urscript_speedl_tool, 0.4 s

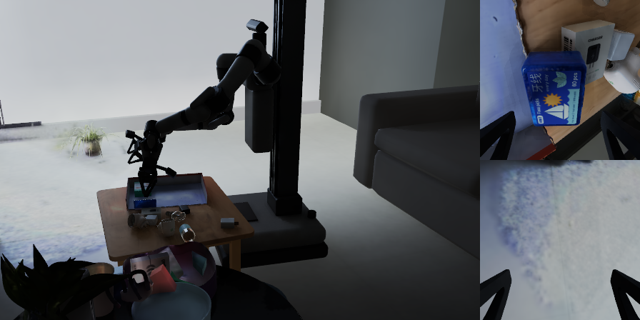R -538 783 2188, -77 64 -3, -22 -22 95, 89. L -366 753 1691, -9 83 -55, 12 -54 -83, 76. Base. Camera 820, 0 34 94, 100 0 0

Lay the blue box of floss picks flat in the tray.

speedl(in_tool([0.000, 0.000, 0.000, 0.00, 0.00, 0.00]), a=5) # right
rq_move(3) # right
speedl(in_tool([-0.005, -0.005, 0.001, 0.02, -0.01, -0.01]), a=5) # left
rq_move(40) # left
set_base([0.000, 0.000, 0.000])
